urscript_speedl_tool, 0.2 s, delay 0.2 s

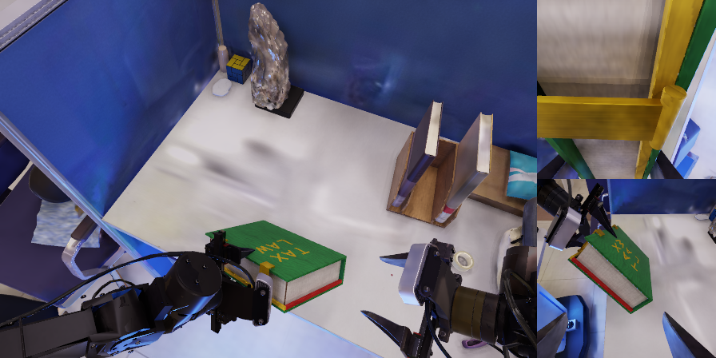R 160 507 123, -76 51 40, 46 0 89, 86. L -40 599 181, 56 63 54, -7 69 -72, 56. Camera 747, 0 86 51, 100 0 0

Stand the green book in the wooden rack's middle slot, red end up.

speedl(in_tool([0.000, 0.000, 0.000, 0.00, 0.00, 0.00]), a=5) # right
rq_move(4) # right
speedl(in_tool([-0.003, -0.028, -0.006, -0.47, 0.45, -0.23]), a=5) # left
rq_move(208) # left
